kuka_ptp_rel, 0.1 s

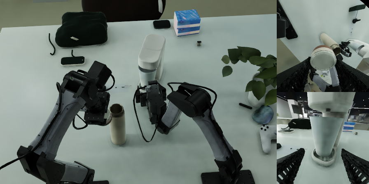R joints 41 135 56 78 36 -1, 460 -17 66, 100 7 -2, 7 -100 4, 94. L joints -33 63 86 -94 1 -112, 152 180 269, 26 -19 -95, 94 -17 29, 64. Camera -509 113 1123, 66 -6 -75, -8 -100 0

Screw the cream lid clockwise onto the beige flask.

R: PTP_REL {A1 0.77, A2 -2.03, A3 -1.85, A4 -1.04, A5 -0.01, A6 0.78}
R: GRIP(93.9)
L: GRIP(57.1)
